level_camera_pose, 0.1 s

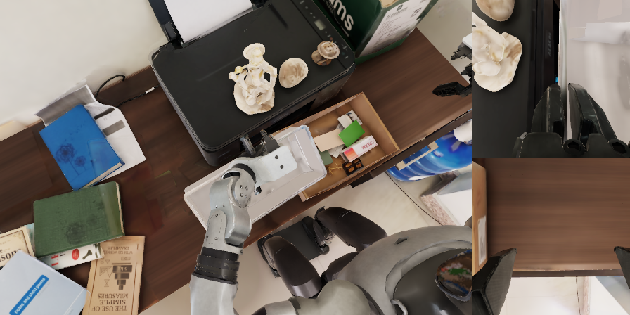R 495 590 357, -12 93 35, 85 -8 52, 81. L 49 561 184, 40 65 65, 45 48 -75, 6. Camera 763, -1 96 28, 100 1 0
R624647339488593535585492552081 L512640296540565565545548425006

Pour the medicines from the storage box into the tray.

R624647339488593535585492551081 L509642294543566562547542422000
